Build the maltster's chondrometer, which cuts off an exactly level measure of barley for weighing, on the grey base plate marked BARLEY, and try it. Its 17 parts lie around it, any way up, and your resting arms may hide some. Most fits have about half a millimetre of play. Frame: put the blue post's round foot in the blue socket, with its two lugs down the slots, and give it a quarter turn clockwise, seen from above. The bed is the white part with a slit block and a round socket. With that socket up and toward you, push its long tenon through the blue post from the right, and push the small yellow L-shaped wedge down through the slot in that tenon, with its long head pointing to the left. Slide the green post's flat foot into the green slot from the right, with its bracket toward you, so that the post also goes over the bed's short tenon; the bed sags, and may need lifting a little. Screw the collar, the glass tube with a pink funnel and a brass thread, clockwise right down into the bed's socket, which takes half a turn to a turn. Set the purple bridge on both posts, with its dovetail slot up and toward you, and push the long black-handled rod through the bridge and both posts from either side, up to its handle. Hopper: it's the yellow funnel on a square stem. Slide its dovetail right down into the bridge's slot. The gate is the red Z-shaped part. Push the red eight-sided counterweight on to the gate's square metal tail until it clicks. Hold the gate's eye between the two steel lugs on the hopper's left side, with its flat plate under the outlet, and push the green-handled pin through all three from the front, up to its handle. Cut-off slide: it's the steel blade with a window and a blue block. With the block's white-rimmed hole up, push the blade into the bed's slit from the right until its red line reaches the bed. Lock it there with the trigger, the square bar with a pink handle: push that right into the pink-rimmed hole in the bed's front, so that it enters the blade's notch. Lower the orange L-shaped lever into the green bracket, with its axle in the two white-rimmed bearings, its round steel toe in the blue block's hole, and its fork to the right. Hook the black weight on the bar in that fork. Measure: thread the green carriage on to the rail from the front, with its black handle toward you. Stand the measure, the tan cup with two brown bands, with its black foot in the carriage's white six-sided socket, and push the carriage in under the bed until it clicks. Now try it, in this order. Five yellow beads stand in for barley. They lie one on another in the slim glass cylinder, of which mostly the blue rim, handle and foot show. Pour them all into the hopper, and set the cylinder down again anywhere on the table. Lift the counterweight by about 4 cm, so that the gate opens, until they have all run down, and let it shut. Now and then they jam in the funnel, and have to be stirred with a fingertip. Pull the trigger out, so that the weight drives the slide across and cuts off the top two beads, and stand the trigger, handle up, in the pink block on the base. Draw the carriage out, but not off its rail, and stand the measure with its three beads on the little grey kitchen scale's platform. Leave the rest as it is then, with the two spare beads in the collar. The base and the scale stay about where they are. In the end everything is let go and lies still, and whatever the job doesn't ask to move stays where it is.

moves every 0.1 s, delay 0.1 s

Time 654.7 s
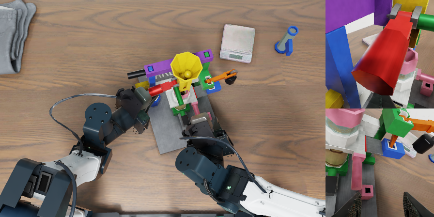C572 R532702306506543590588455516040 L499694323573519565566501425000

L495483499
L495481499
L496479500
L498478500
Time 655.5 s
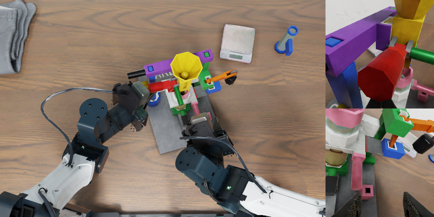C572 R532702306506543590588455516040 L498685322573519566567501426000

L501482500
L501483500
L502484500
L502487500
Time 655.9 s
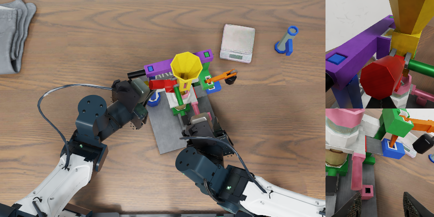C572 R532702306506543590588455516040 L499682322573519566567501425000

L501491500
L500493500
L500493500
L500493500
L500494500
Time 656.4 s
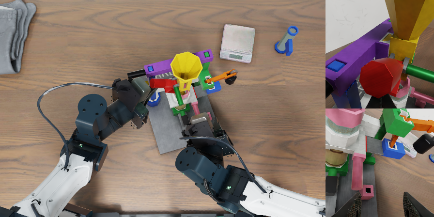C572 R532702306506543590588455516040 L499681322573519565566501425000

L500494500
L500497500
hold
hold
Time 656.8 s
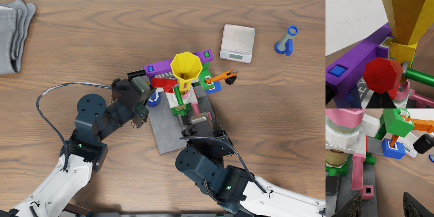C572 R532702306506543590588455516040 L499680322573517566566502425000

hold
L499503500
L497505500
L496511500
L494519500
L495530498497500501500
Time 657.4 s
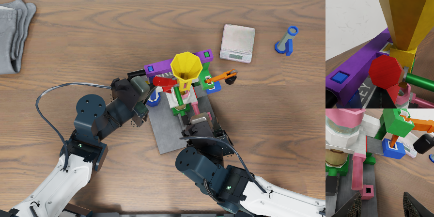C572 R532702306506543590588455516040 L499677323574513566566505425000

L495540496494500502500
L497541495493501502500
L498539495493501502500
L498536495494501502500
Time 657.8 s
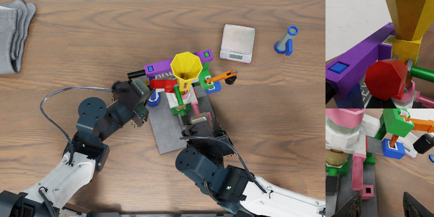C572 R532702306506543590588455516040 L499683324573513567567504426000

L499534494494501502500
L499532494494501502500
L499532494494500502500
L498532493494500502500
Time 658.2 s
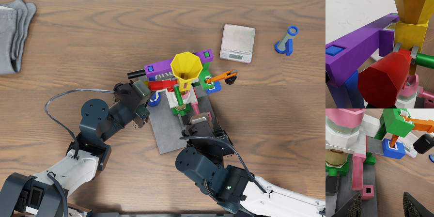C572 R532702306506543590588455516040 L499687325573513567567504426000

L498534493493500502500
L489529485493502504500
L480524477493504506500
L478519470494509508500
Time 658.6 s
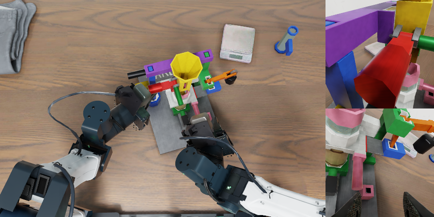C572 R532702306506543590588455516040 L497694323573519566567501425000

L481511468498514509500
L487512465499520508500
L490512463500524506500
R494501500497501493500 L493508464502526502500
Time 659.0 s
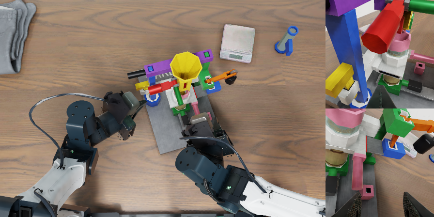C572 R531702306506544590587454516040 L489699313579532553556499417000

R488503501494502486500 L495500467505526498500
R485507502495503484500 L497494472508523494500
R488507504498504487500 L498493475508520492500
R495506503500504491500 L499495480506516493500
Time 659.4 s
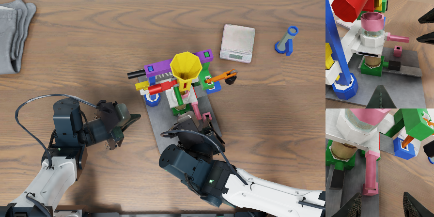C572 R526705306513549586578442521040 L487699307587529540542500409000

R500504505500505492500 L499498483504513493500
R502503506500505493500 L499499486504510493500
R501503506501505493500 L498500487503508493500
R503503505501505494500 L498501488501507494500
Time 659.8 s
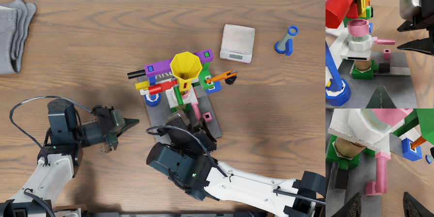C572 R524707307519550585574436521040 L487698305591524533533502406000

R504501507501505494500 L499502489500506495500
R504500508501506494500 L500502492500504496500
R504499509501506494500 L500501495500503496500
R505499506502505496500 L499501495499502497500
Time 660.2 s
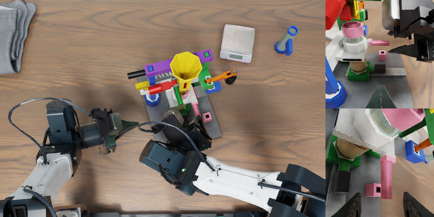C572 R522708309524550583570432521040 L487698303593522531531503405000

R507498504502504498500 L499503494498502497500
R509498503502504498500 L499502495498502497500
R509498503502503498500 L500502496
R509498503502503498500 L500502497
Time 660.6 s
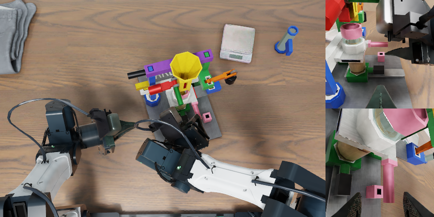C572 R522708309525549583570431520040 L486698302594520529529501404000

R509499503502503498500 L500502498
R508499502501503498500 L500502499
R506500501 L500502499
R503501500 L500502499
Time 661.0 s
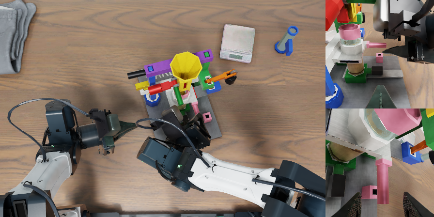C572 R524708310528548583569430517040 L486698302594519528529501404000

L500502499
L500502499
L500502499
L500502499
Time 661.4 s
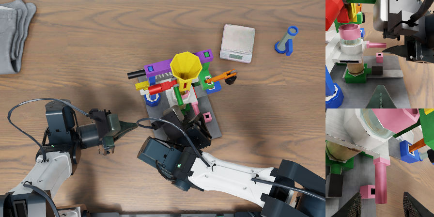C572 R524708310528548583569430517041 L486698302594519528529501404000

L500502499
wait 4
R501503505
R502505510499500499500
R503505509
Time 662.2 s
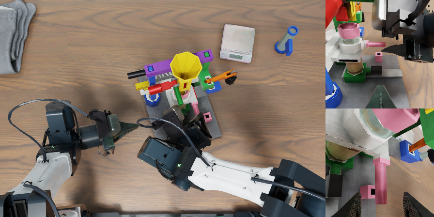C572 R524708312529547583570431515041 L486698302594519528529500404000

R503507507498499497500
R501506506498498498500
R502507506498498498500
R503508506497498498500
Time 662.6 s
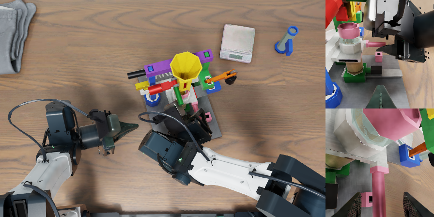C572 R525709314529547583570430515041 L486698302594519528529500404000

R505510505497498498500
R505510503497498497500
R506510501497498497500
R506510501497498497500
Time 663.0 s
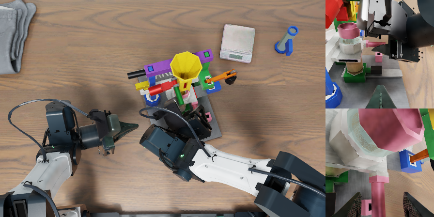C572 R525709317529547583570430515041 L486698302594519528529500404000

R505509500497498497500
R505509498497498497500
R504508497497498498500
R504508497497499498500
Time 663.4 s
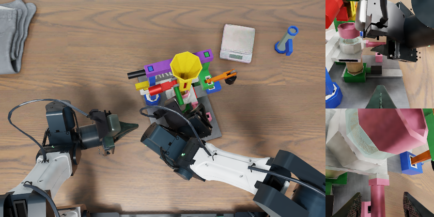C572 R525710317529547583570430515041 L486698302594520528529500404000

R504508497497499498500
R504508497498499498500
R504507497498498498500
R502504498
hold
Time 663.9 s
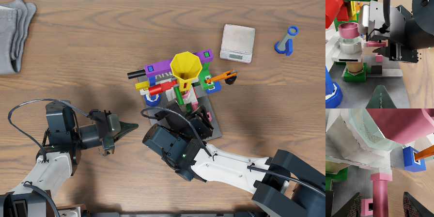C572 R526712317529548583568429517041 L486698302594520528529500404000

hold
hold
hold
hold
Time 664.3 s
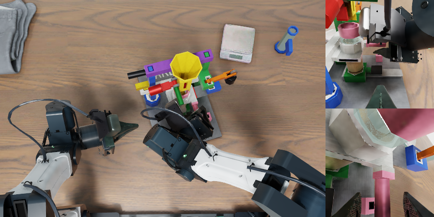C572 R526712317529548583568429518041 L486698302594520528529500404000

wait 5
R500498500500501501460
R500498500500501501460
R499498500500500501485
R499499500500500501489
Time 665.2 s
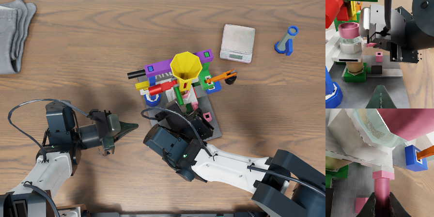C572 R526712317529548583568429518012 L486698302594520528529500404000

R499499500500500501489
R499499500500500501489
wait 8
R500500497500500499490
R500502494499499498490
R502502491
R504502488
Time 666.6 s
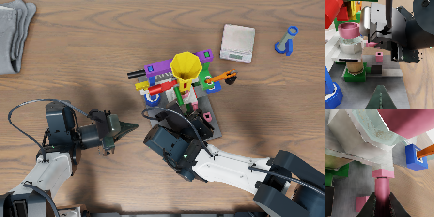C572 R527712316529549582568429519012 L486698302594520528529500404000

R505502485
R505502484
R505502486
R504502490
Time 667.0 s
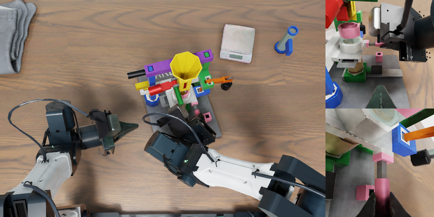C572 R528712312529550582567429520012 L486698302594520528529500404000

R504501491
R504501491502501499490
R505500490
R505499490503501500490
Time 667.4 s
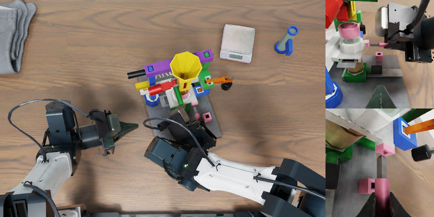C572 R528712309528551582569430520012 L486698302594520528529500404000

R505499493503501500490
R504499496503501499490
R505500497503501498490
R505500498502500497490
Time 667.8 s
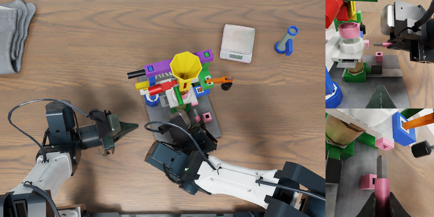C572 R528712308527551582570431519012 L486698302594520528529500404000

R505500498502500497490
R504500498502500497490
R503500499502500497490
R502500499
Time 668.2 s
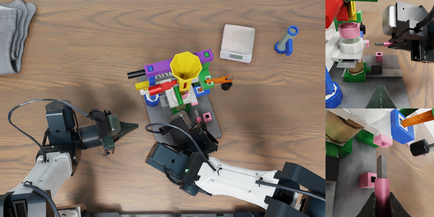C572 R528711307528549583569430518012 L486698302594520528529500404000

R502501500
hold
hold
hold
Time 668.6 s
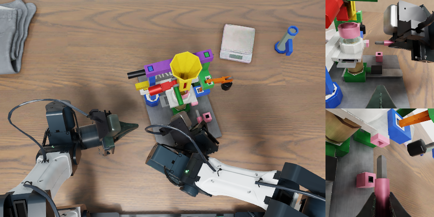C572 R529711307529548583568429517012 L486698302594520528529500404000

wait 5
R503502496497497495490
R506502492494494489490
R507501493491490484490
R506499495490488483490
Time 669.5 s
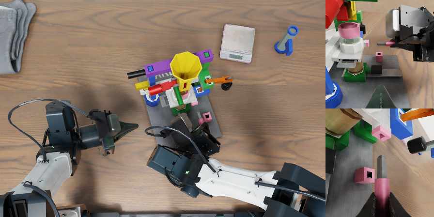C572 R531713306530549582561424522012 L486698302594520528529500404000

R504496498489486482490
R503494499489485481490
R502494499488485480490
R502494500487484479490
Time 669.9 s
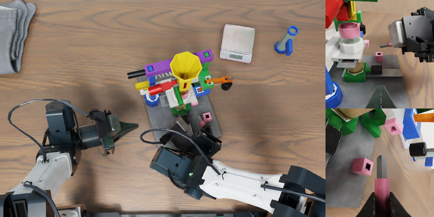C572 R532712304529551581541417537013 L486698302594520528529500404000

R501494501487484479490
R500493503488484480490
R498492503488484481490
R497491504488484481490
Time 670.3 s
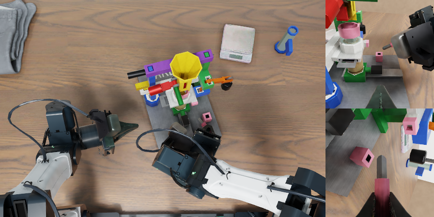C572 R535712304529554579512416553013 L486698302594520528529500404000

R495490505488483482490
R493489507488483483490
R491488509488483483490
R490487509489483483490
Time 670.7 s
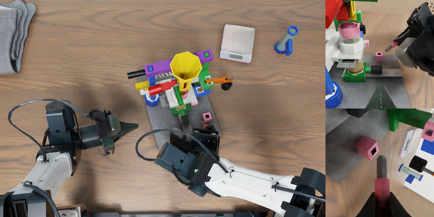C572 R536711304530557577485424563013 L486698302594520528529500404000

R490488510489483483490
R491489510488483483490
R491490511488483483490
R491491512488483483490
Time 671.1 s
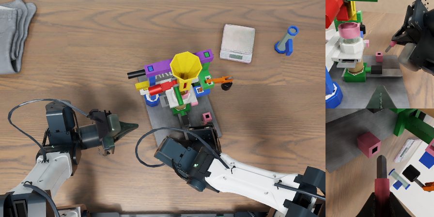C572 R535710306530559575464434566013 L486698302594520528529500404000

R492493512487482483490
R493495513486482482490
R494497513486482481490
R494498514486482481490
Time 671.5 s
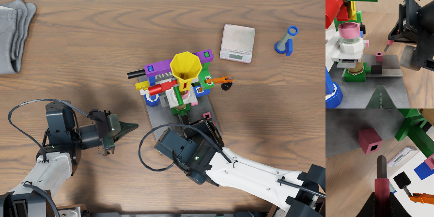C572 R536709309531562572440454566013 L486698302594520528529500404000

R495499515485482481490
R495499516485482482490
R495500517485482482490
R496500517485482483490
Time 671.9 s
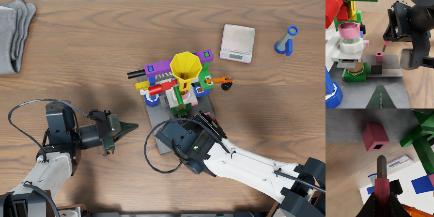C572 R537710313533565568424476560013 L486698302594520528529500404000

R495499513488486488490
R495499512490488490490
R495500511491490492490
R496500512492491493490
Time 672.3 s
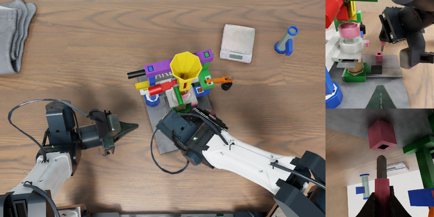C572 R537711315534567566417490554013 L486698302594520528529500404000

R495502511493492495490
R494503510495493497490
R494503509496495498490
R494501508497496500490
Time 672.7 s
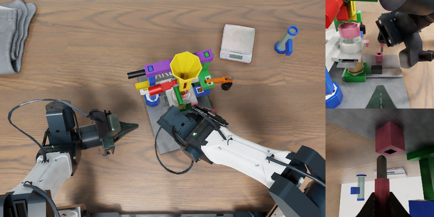C572 R538713317536568564413498550013 L486698302594520528529500404000

R494499508498497501490
R493497507499498502490
R493497507499498502490
R493498507499499503490
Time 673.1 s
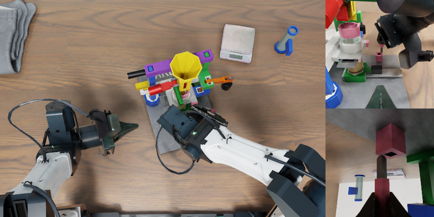C572 R538713317536568564413500549013 L486698302594520528529500404000

R493497507499499503490
R494497506
R495497504
R498499502
